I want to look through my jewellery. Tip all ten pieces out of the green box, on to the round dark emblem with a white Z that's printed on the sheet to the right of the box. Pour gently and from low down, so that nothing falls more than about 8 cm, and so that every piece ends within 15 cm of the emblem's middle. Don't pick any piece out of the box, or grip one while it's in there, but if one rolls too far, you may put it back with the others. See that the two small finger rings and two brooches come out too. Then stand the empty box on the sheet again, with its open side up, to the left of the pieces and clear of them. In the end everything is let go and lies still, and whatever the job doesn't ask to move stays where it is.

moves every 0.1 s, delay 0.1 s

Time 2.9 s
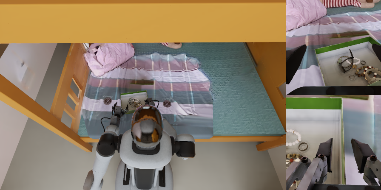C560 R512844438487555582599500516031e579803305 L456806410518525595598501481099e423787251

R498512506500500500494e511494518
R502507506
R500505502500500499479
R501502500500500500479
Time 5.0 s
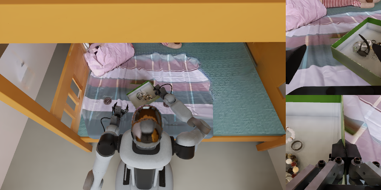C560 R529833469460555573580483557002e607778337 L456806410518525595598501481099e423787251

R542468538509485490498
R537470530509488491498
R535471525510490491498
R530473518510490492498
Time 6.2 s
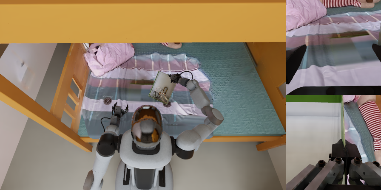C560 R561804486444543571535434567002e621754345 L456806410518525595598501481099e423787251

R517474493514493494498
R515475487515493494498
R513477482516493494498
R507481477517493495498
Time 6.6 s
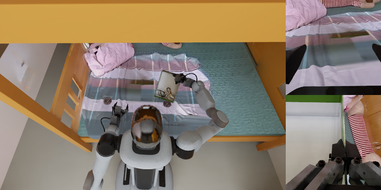C560 R567796483441535573523421557002e626751341 L456806410518525595598501481099e423787251

R503483474517493495498
R496488474514493496498
R493490477512495497498
R492493484509497499498
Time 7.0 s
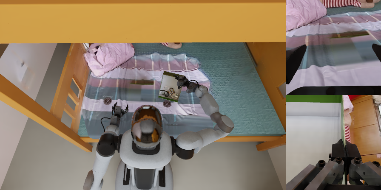C560 R569790472436522573509407536002e632749331 L456806410518525595598501481099e423787251

R494494489505497500498
R497495495503498500498
R500494499
R500495500
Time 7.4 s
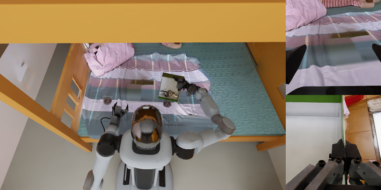C560 R567790468433518572507405530002e633749328 L456806410518525595598501481099e423787251

R501495501
R501495501
R501495501
R501496501
R500497501
R500497501
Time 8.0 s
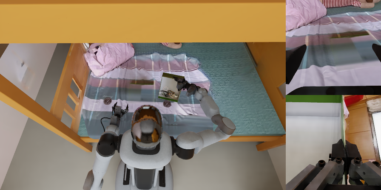C560 R567789468433518572507405530002e633749328 L456806410518525595598501481099e423787251

R500498501
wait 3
R500499497501500500498
R499499494502500500498
R497502490504500499498
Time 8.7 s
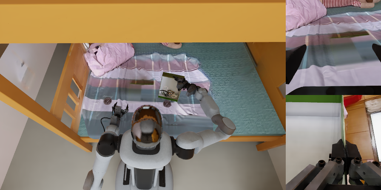C560 R567788468433517573508405529002e633749328 L456806410518525595598501481099e423787251

R496505487505500498498
R495504484505500498498
R495503484505500498498
R494504482505500498498
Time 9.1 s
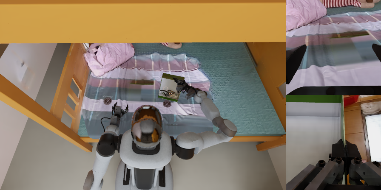C560 R566788463434512574505402520002e635749324 L456806410518525595598501481099e423787251

R494504481506500498498
R493505480506500498498
R493506479507500498498
R492507478507499498498
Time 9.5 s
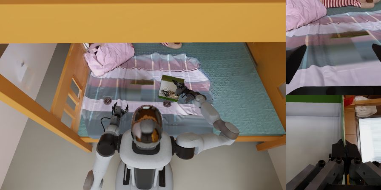C560 R564788456435506576503401510002e637749319 L456806410518525595598501481099e423787251

R493508477507499498498
R493506476508500498498
R492505474508500497498
R490505471509499497498
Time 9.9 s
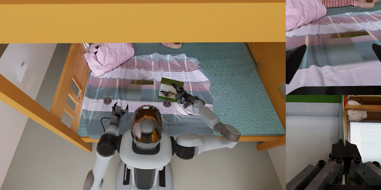C560 R562788447435498576499400497002e638749315 L456806410518525595598501481099e423787251

R490504470510499497498
R490506468510500497498
R490507467510500497498
R489509467511500497498
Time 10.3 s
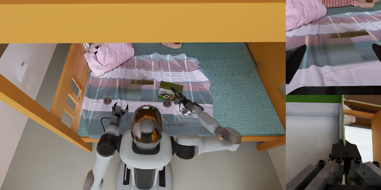C560 R559788436434489575495402481002e639748310 L456806410518525595598501481099e423787251

R490510467511500496498
R490512468510499496498
R490513468510499497498
R492515470511500497498
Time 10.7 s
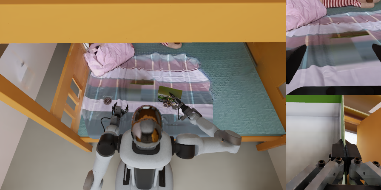C560 R556790424433478571490408463002e639750307 L456806410518525595598501481099e423787251

R491518471511500496498
R493518476510500496498
R494517479509500497498
R496514485508500497498
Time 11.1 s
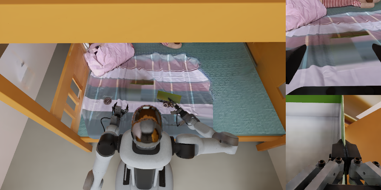C560 R553794413432469567486416447002e637754307 L456806410518525595598501481099e423787251

R497513490507500497498
R499508497506500498498
R500506500505500498498
R501500503504501498498
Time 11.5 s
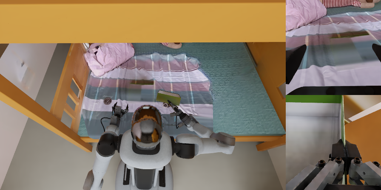C560 R552797410431464563484422439002e635759308 L456806410518525595598501481099e423787251

R501495507504501498498
R501493508
R502492508
R501496505
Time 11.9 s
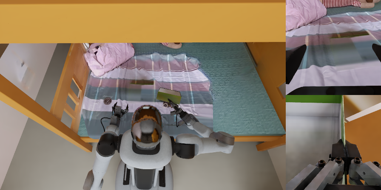C560 R553795413431463562483425436002e634759309 L456806410518525595598501481099e423787251

hold
R499502499
R499502499
R499502499
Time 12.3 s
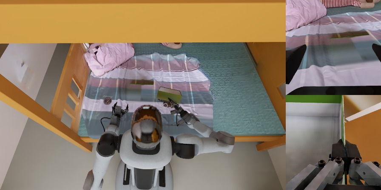C560 R553793414431463562483426435002e634759309 L456806410518525595598501481099e423787251

R499502499
R500502499
R500502499
R500502499
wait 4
R500493504499500501498
R501487508497500501498
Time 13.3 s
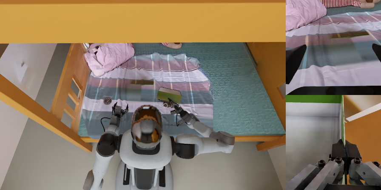C560 R553794414431463562482425436002e635758309 L456806410518525595598501481099e423787251

R498469520492502503498
R494455530487505505498
R484449534484506507498
R478453534482506509498
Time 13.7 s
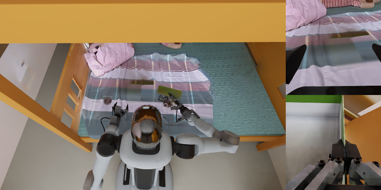C560 R553784424437472572482415451002e638751308 L456806410518525595598501481099e423787251

R477462533481506510498
R478470534481506510498
R480480534480506510498
R481484534481505511498
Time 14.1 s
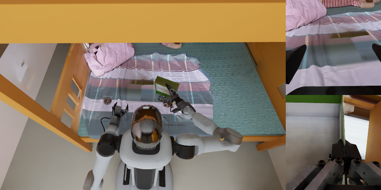C560 R546775440449490585490402483002e639748311 L456806410518525595598501481099e423787251

R483488534482505512498
R485490535481505512498
R486494533481505513498
R488495533482505513498
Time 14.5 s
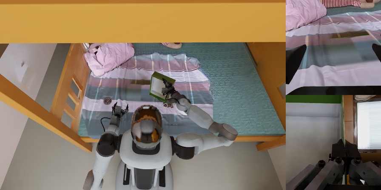C560 R541774454456510589507401515002e634753320 L456806410518525595598501481099e423787251

R488505531482505513498
R489509530482506513498
R488518527481506514498
R487522525482505515498
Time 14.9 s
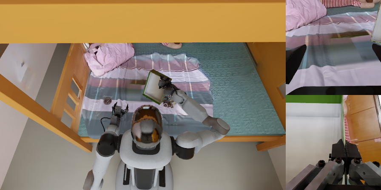C560 R536778464460526588524411538002e628758330 L456806410518525595598501481099e423787251

R487530521482506515498
R487535518482507515498
R484540512483507515498e471525513
R483546508483508516498
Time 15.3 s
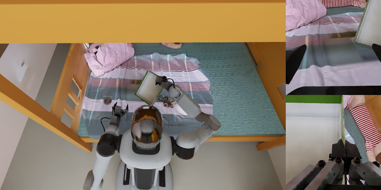C560 R530793473460543581549435558002e616766340 L456806410518525595598501481099e423787251

R480552500483509517498
R480552497484510516498
R479554489485512517498
R478554485486514517498
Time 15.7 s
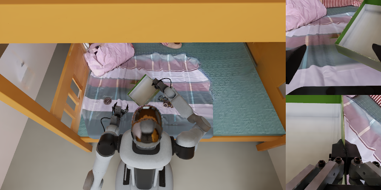C560 R522814472460552576569463562002e604778340 L456806410518525595598501481099e423787251

R477554476488515516498e471532478
R478549472491517515498e471531472
R481543465493519513498
R479536460495521512498
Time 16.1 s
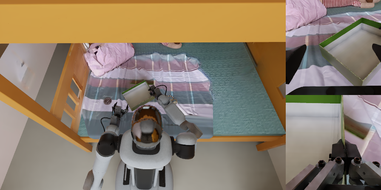C560 R516836463468556576588488545002e591791330 L456806410518525595598501481099e423787251

R482526458498522509498
R485521457499522506498e466520461
R489515468500516504498e482509478
R489510479500509502498
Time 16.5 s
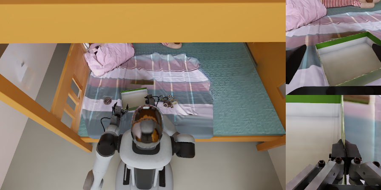C560 R512848447488556582599498515002e577802314 L456806410518525595598501481099e423787251

R493505490501504501498
R494504495e504498504
R497503498e507497507
R498501500
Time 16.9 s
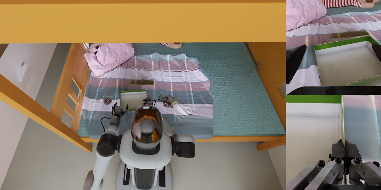C560 R510850442493556583600500509002e575803311 L456806410518525595598501481099e423787251

hold
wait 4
R499501499499500500528
R499501499499500500528
R500492499500501501524
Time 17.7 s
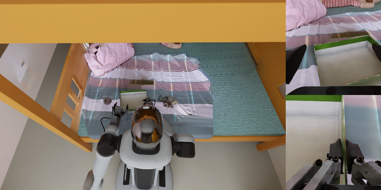C560 R510851442492556582600499510015e576802312 L456806410518525595598501481099e423787251

R500486498500501501509e512496507
R504472492e521494505
R509459489
R515451482503499501516
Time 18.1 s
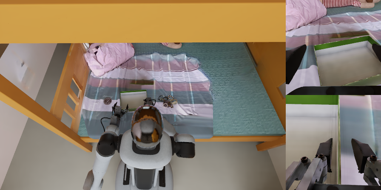C560 R512844440493557582600499508031e582801313 L456806410518525595598501481099e423787251

R524451476503499501515
R535457473503499500535e549483482
R538459473504499501527e556476483
R543467472503498500536
